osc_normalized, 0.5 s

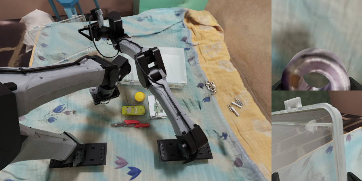R 570 227 187, 20 98 4, 93 -17 -32, 61. L 225 121 94, 20 28 -94, 42 -89 -18, 55. Camera -34 -3 603, 49 -4 -87, -5 -100 1

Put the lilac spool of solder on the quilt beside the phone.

[0.000, 0.000, 0.000, 0.000, 0.000, 0.000, -0.24, -0.058, -0.050, -0.229, -0.030, -0.022, -0.002, 0.71]
